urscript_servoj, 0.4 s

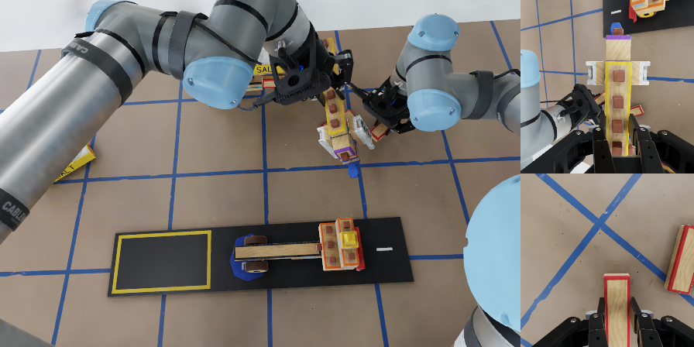R joints 83 -61 96 -127 -90 223, 640 -316 47, 0 0 -100, 76 65 0, 31. L joints -113 -118 -72 -67 64 -207, 584 -145 270, 0 -49 -87, -1 87 -49, 31. Camera 197 -27 807, 40 4 -92, -3 -100 -6
servoj([1.4514, -1.0603, 1.6825, -2.2182, -1.5650, 3.8929]) # right
rq_move(164) # right
servoj([-1.9698, -2.0601, -1.2614, -1.1736, 1.1127, -3.6071]) # left
rq_move(163) # left

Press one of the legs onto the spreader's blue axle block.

servoj([1.4475, -1.0632, 1.6768, -2.1987, -1.5533, 3.8923]) # right
rq_move(255) # right
rq_move(254) # left
